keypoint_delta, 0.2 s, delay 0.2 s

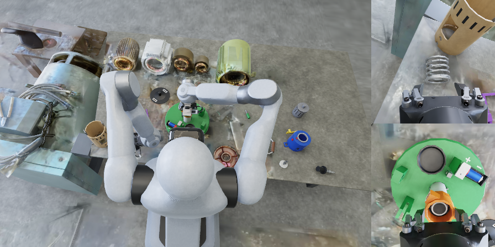R 25 1140 683, 0 97 26, -100 0 1, 58. L -316 1229 514, -55 80 24, -16 -38 91, 64. Camera 1291, 1 89 46, 100 -1 0

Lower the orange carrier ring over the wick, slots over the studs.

R500509501460499499541499498 L500500500499498504501502496
